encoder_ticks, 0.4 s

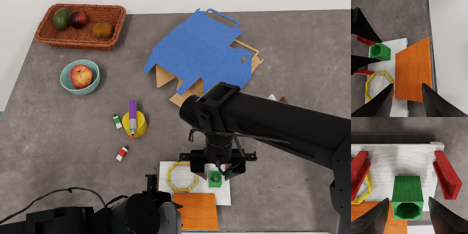R joints 45 112 82 -71 -10 45, 205 -61 57, -27 0 -96, -2 -100 1, 43. L joints -75 60 41 -31 -8 27, 99 30 137, 28 -58 -77, -93 4 -37, 32. Camera -1 1 710, 50 5 -87, 0 -100 -5
2559,3317,2983,1239,1931,2562,43,1191,2731,2512,1700,1958,2359,32

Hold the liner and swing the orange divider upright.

2564,3316,2966,1261,1932,2571,18,1191,2731,2512,1700,1958,2359,31
